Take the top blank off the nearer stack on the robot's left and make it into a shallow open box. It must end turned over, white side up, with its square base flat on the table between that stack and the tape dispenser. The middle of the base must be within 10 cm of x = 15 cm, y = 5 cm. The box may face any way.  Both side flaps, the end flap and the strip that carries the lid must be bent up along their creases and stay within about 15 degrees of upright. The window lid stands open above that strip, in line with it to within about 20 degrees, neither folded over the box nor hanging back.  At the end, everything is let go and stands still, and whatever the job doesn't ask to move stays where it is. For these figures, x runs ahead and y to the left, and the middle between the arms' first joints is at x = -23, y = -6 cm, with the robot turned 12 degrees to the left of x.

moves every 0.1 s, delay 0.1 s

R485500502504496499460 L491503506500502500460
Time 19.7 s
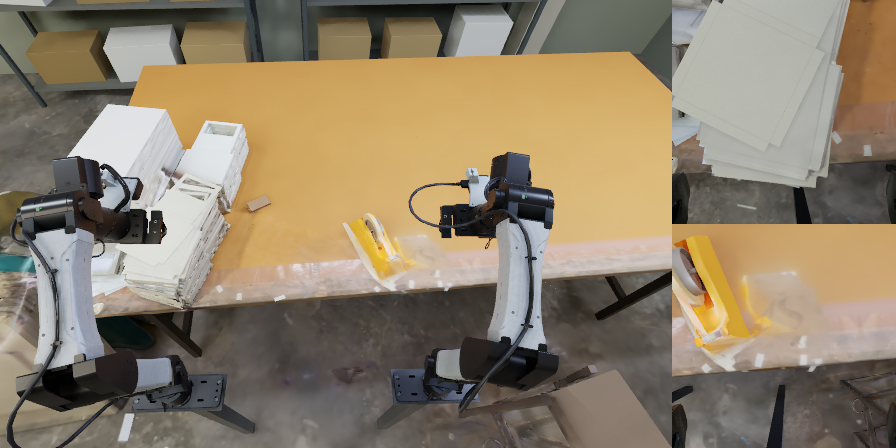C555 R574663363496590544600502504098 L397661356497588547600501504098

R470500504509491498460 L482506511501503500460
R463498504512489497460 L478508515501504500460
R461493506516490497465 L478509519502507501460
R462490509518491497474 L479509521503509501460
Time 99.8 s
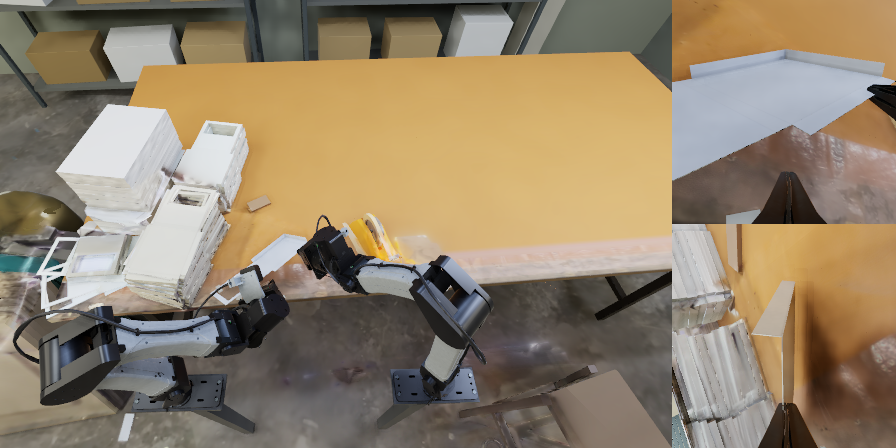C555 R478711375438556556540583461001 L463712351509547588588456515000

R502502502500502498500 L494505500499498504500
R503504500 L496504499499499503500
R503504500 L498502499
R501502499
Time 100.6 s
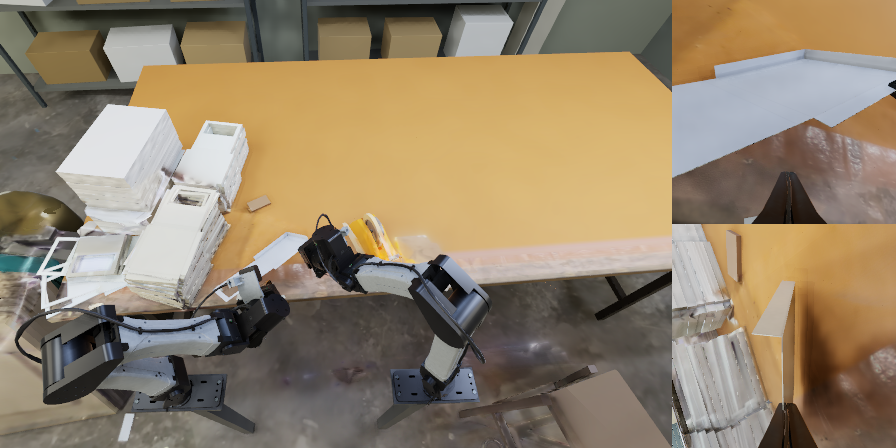C555 R479711376441557558540582460001 L461713351505548587590460517000

L500507512500500497500
L499515524500500496500
L495509529500501496500
L496496526500504496500
L502479522502505495500
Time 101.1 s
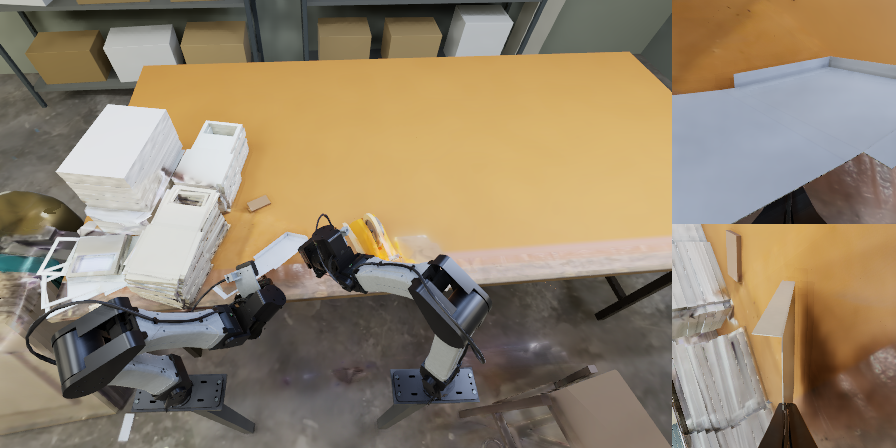C555 R479711376441557558540582460001 L456718358500550587589461522000

L504473519502506496500
L508473518502506496500
L510474519502506497500
L511478516501505498500
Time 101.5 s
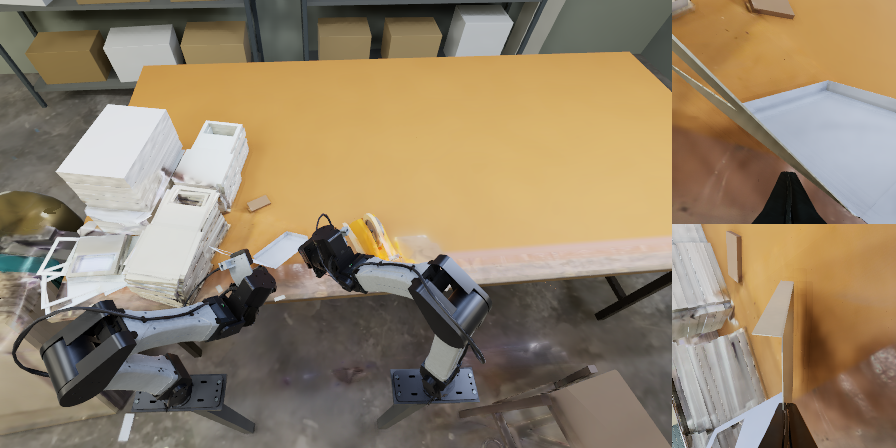C555 R479711376441557558540582460001 L454713363502549587589459522000

L511482513501505498500
L510486508501505498500
L509491505501504498500
L508492503501504498500
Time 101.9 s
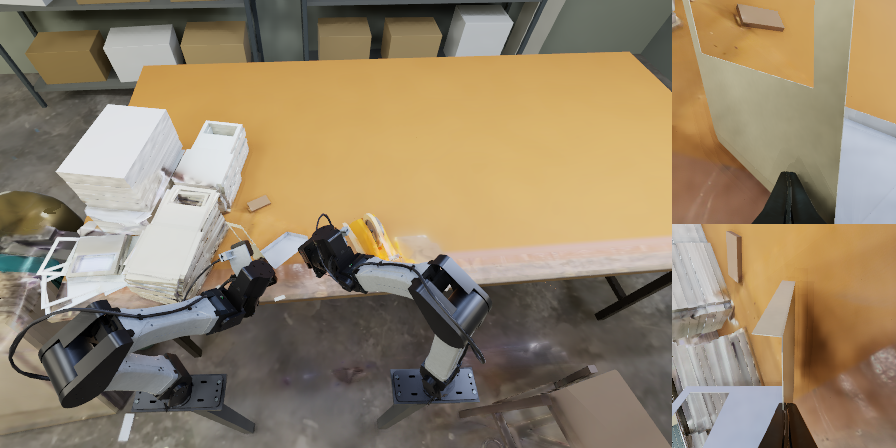C555 R479711376441557558540582460001 L454710367503549587589458520000

L508492503501504498500
L508492503501503498500
L508492503501503498500
L507492503501503498500
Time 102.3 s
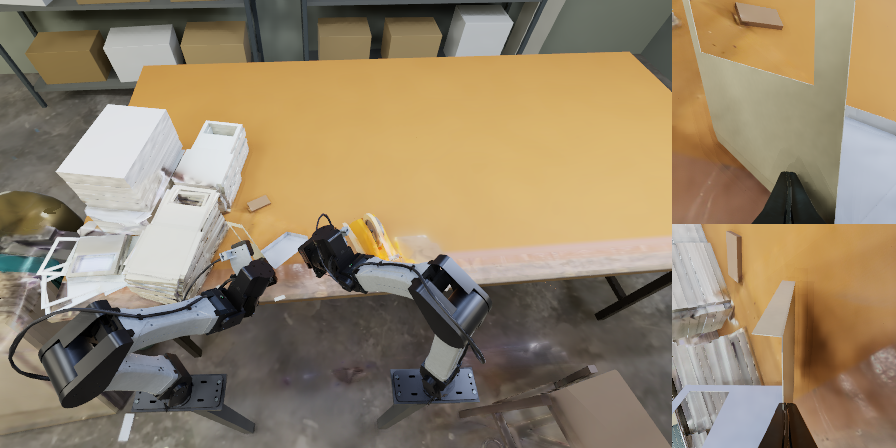C555 R479711376441557558540582460001 L455710367504549587589459519000

L506493502501502498500
L503495502
L502496501
L501497501
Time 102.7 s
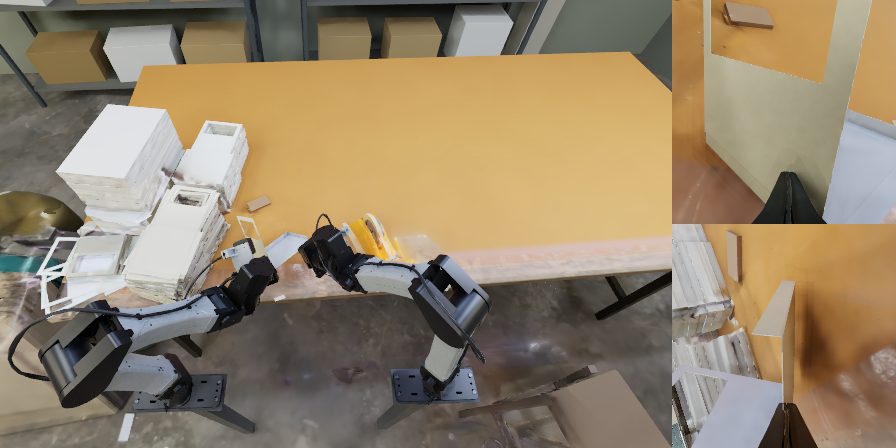C555 R479711376441557558540582460001 L456709367506549587589458517000

hold
hold
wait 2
L495495487
L490490474
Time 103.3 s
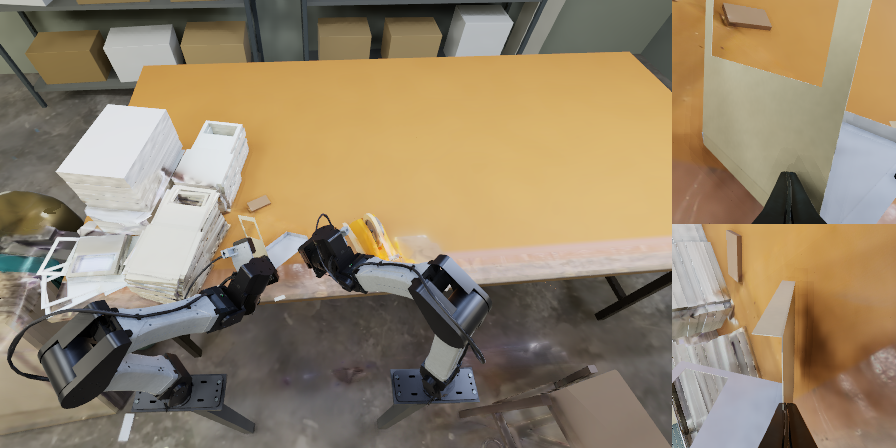C555 R479711376441557558540582460001 L456708367507549587589457517000

R503507499496498494500 L486491470502506504500
R505514497491497488500 L482502470502512511500
R506520496487495483500 L479512476501516519500
R509527495484494479500 L484513479501520522500
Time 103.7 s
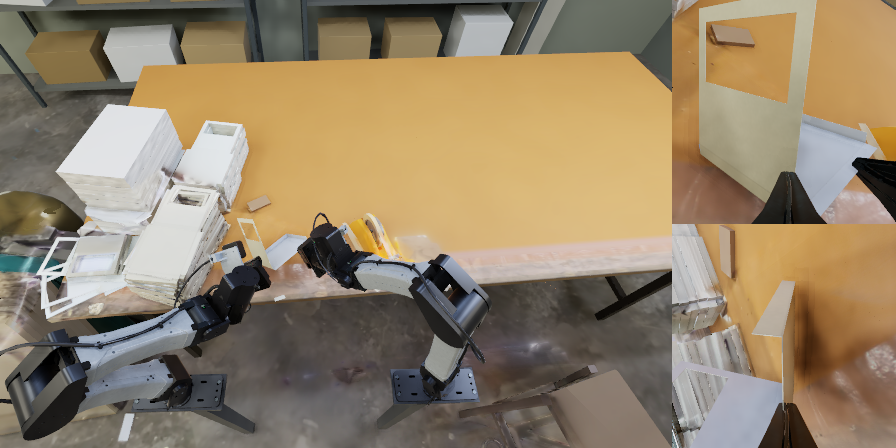C555 R478711376442561554545580459001 L454699360514542590589454508000

R514536493482494477500 L486507483502522522500
R516541490480494475500 L489505484502524522500
R517542489479494474500 L491505486502526522500
R517541489479494474500 L493505487501527523500
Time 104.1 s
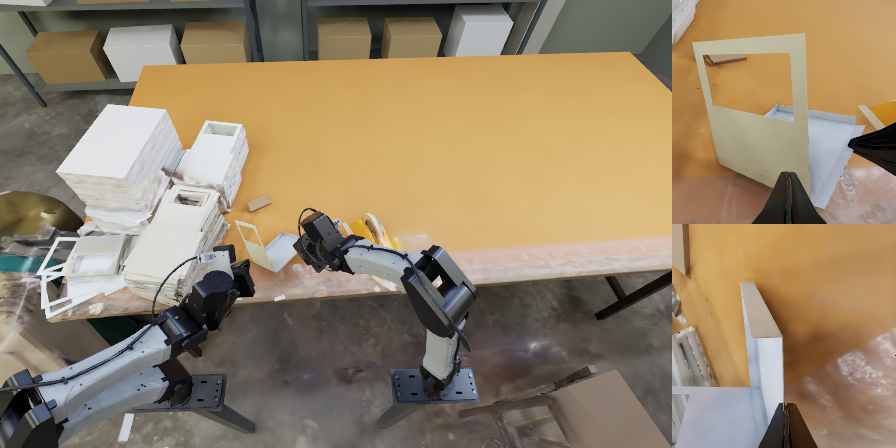C555 R478717377451576543560565453001 L448694357523537590594468489000

R518536489479494474500 L495505488501528523500
R519533488479495474500 L498503489501529523500
R519530488480495475500 L501496492501529520500
R520528487481495476500 L504490494502528517500
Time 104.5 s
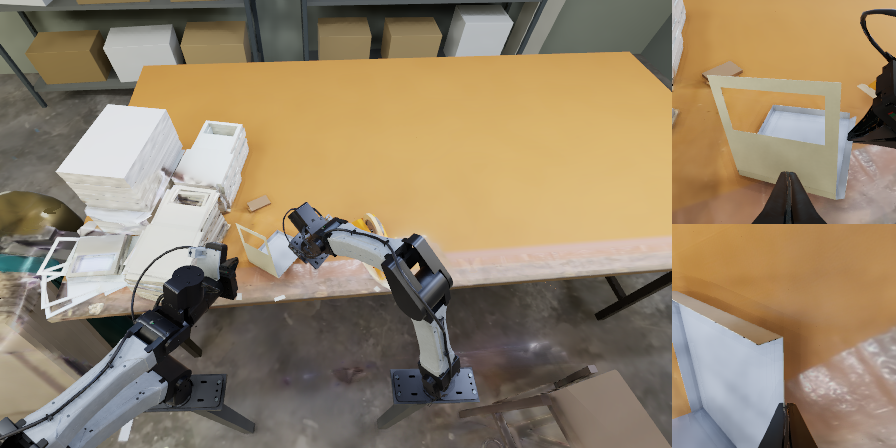C555 R478724378466590528574544449001 L442691356533539586594487469000

R521525486483496479500 L506489494502525513500
R521524487483496478500 L510498493500519509500
R521522489483497478500 L511506492498514506500
R520520491485497479500 L510510493497509503500
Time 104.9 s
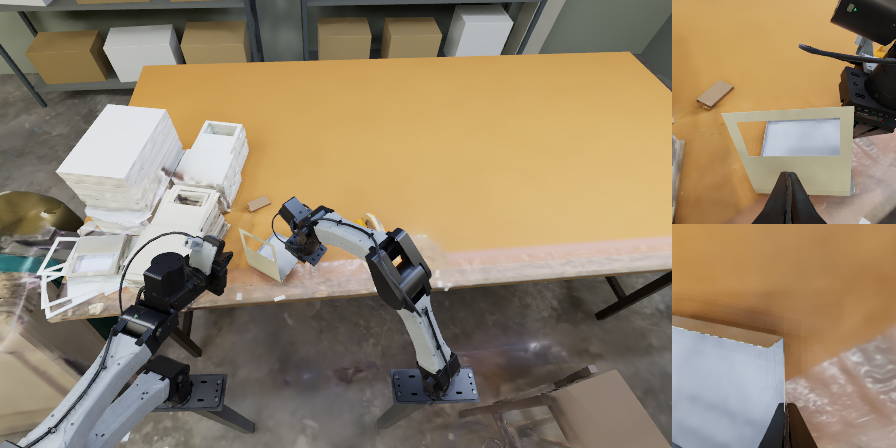C555 R478728378479597515582525449001 L441685356543540581588500453000

R523520488486498480500 L507508495497506502500
R525519487487498481500 L505506497497504501500
R523518489488499483500 L504506498497503501500
R522518490489499483500 L503504499
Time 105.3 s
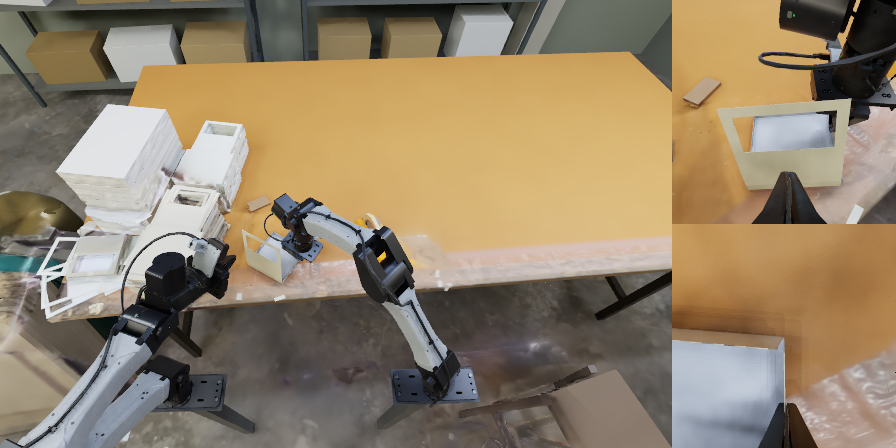C555 R478732379490599506586512451001 L442687355547542578586501448000

R521516490490499485500 L502501500
R521512489492500487500
R520509489493500489500
R520508489494501490500
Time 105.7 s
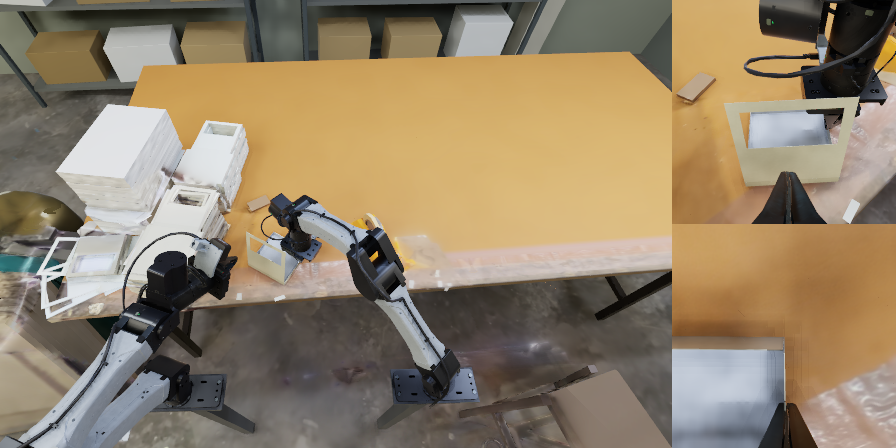C555 R479734379496600502588505452001 L443688354547544577585500447000

R517508491495501491500
R517509492495501492500
R514508493496501493500
R512508494496501494500
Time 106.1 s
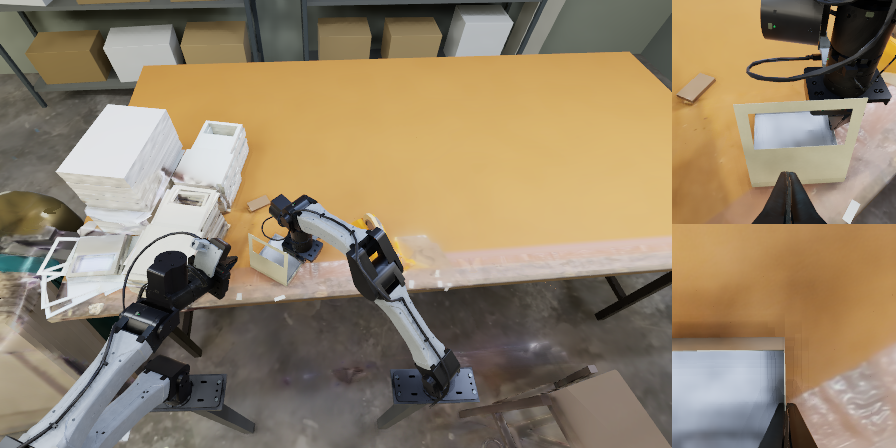C555 R480734378499600500588501452001 L443688354547544576585500447000

R510508494496501495500
R508507495497501496500
R508507495497501497500
R507507495497501497500
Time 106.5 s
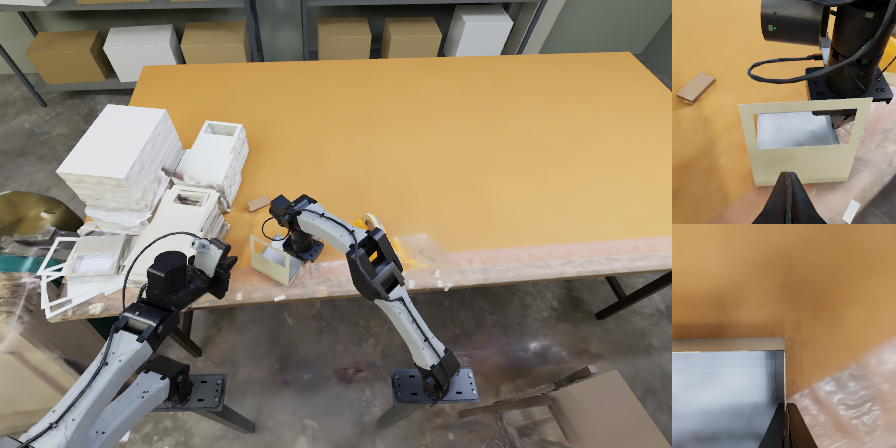C555 R481734378501600499588499452001 L443688354547544576585500447000

R507507495497501497500
R507507495497501497500
R507507495497501497500
R507507495497501497500
R506507496497501497500
R507507496497501497500
R506507496498501498500
R506506496498501498500
R506507496498501498500
R506507496498501498500
R506507496498501498500
R505507496498500498500
R503503498
R501499500499500499500
R501499500499500499540
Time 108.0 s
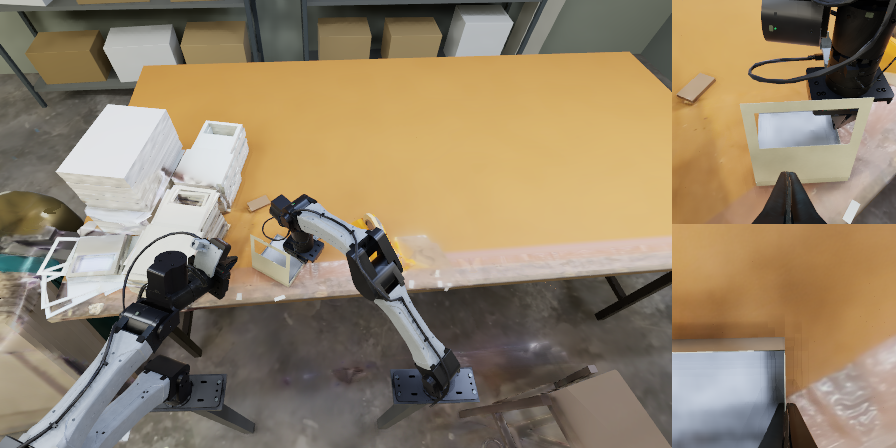C555 R482734378502600499588498452001 L443688354547544577585500447000

R500499500500500500540
R497496502501500502529
R488495507505499505505
R487495508505499505500
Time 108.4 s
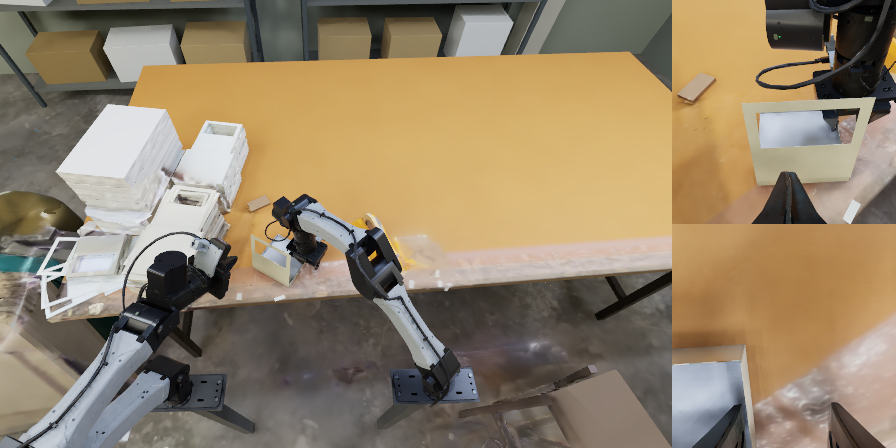C555 R485735376507600494587491451042 L443688354547544577585500447000

R486495508505499506500
R486495508505499506500
R486495508505499506500
R485488510507499507517
R483481512508499508517
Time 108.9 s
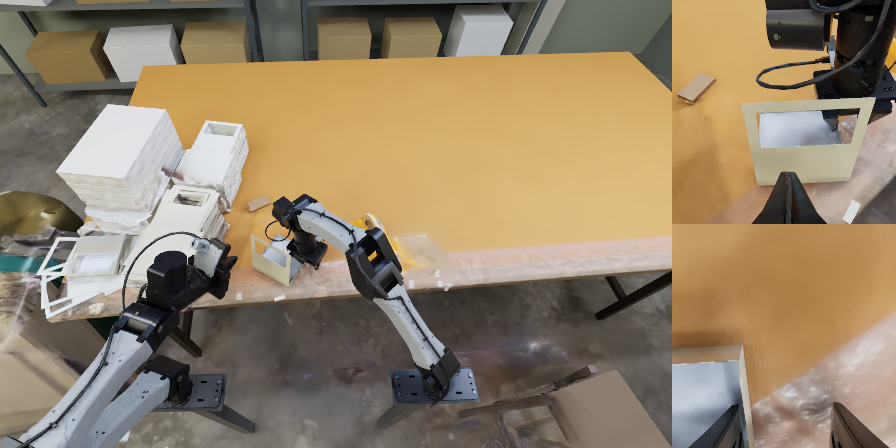C555 R486735375508599493587490451047 L443688354547544577585500447000

R480467513513499513509
R476452516517499518500
R478438516520499520500
R479423516522499522500
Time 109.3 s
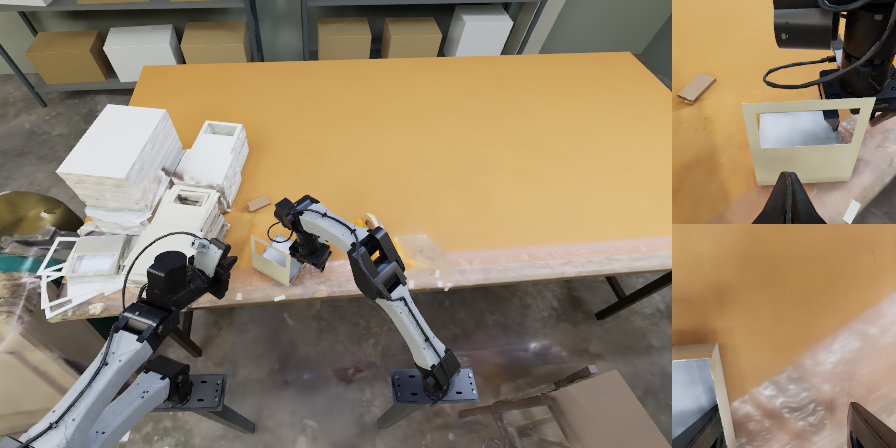C555 R488734374508599493587490451059 L443688354547544577585500447000

R476427519521499522500
R482424519522499522500
R487425517522499522500
R499427513522498522500
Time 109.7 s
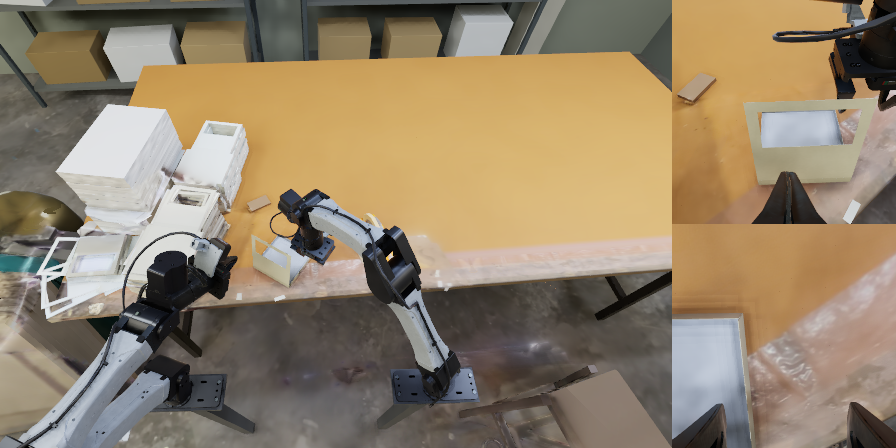C555 R489723374500600502587501450059 L443688354547544577585500447000

R504423514524498524500
R495433517522497522500
R484444518520496520500
R473457518517495517500
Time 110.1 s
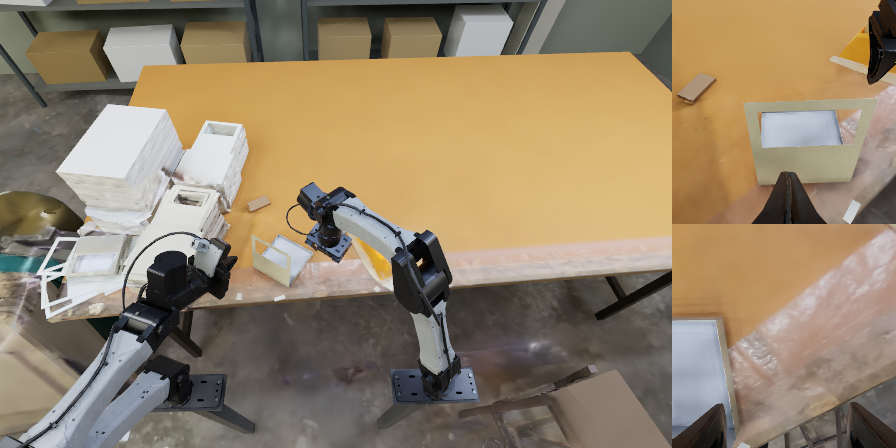C555 R498712374493599510585511448059 L443688354547544577585500447000

R474465514514495514500
R475464512513495514500
R475463512513496514500
R476464511512496513500
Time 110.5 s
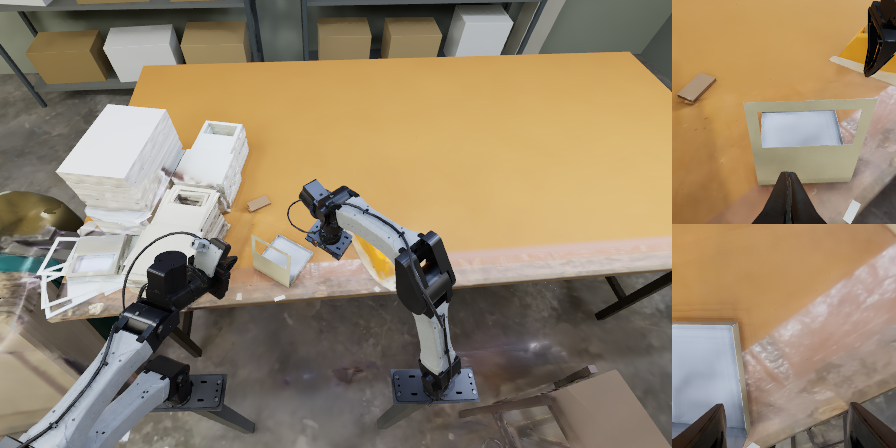C555 R497711375490599513585515449059 L443688354547544577585500447000

R480467510511497511500
R485475508508498509500
R491486507505499505500
R496496505502500502500
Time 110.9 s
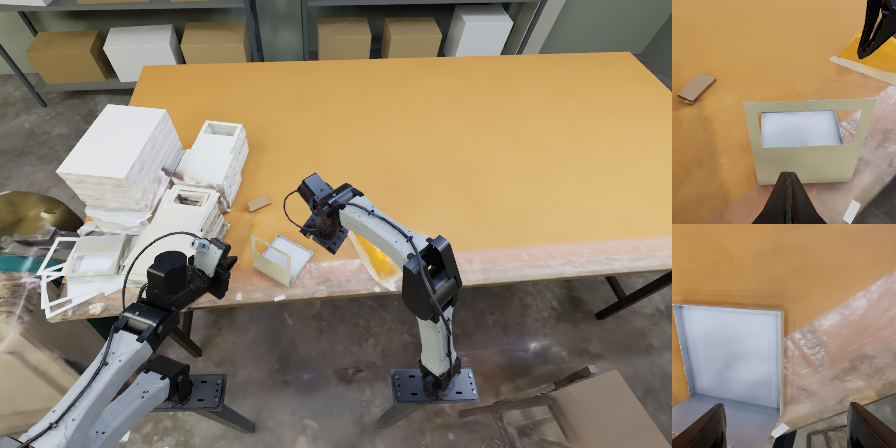C555 R492703377480596521584528454059 L443688354547544577585500447000

R499501502
R500503501
R501503500
R501503500
R501503500
R501503500
R501503500
R501503500
R501503500
R501503500
R501503500
R501503500
R501503500
R501503500
R501503500
R501503500
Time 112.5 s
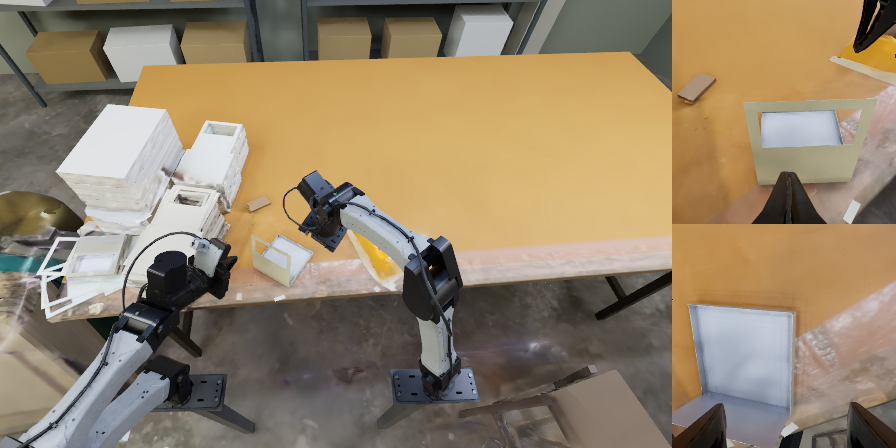C555 R491702378478595522584530455059 L443688354547544577585500447000

hold
hold
hold
hold
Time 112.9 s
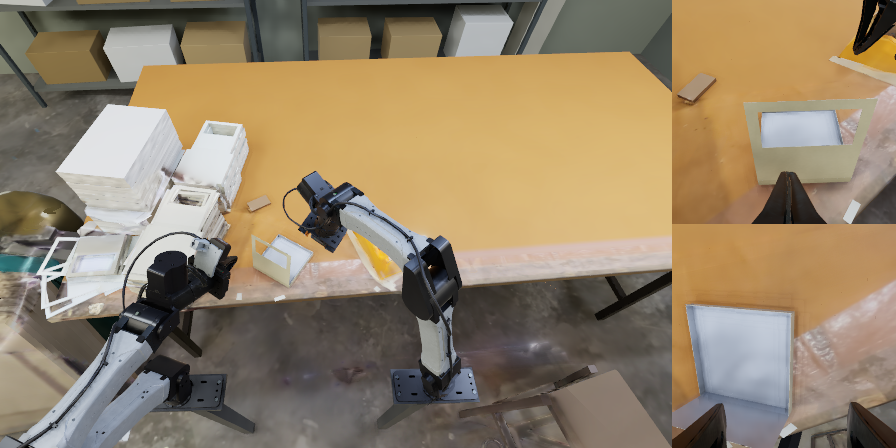C555 R491703378479595522584529454059 L443688354547544577585500447000

done
